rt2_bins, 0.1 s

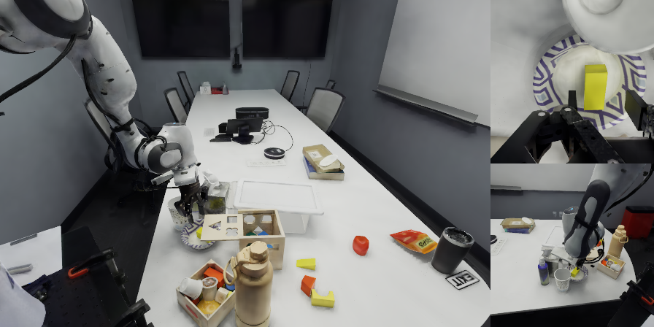R 503 135 97, 3 -13 -99, 98 21 0, 52. Camera 156 -482 666, 62 64 -46, 72 -69 0

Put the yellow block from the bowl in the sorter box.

0 128 127 121 128 128 128 102
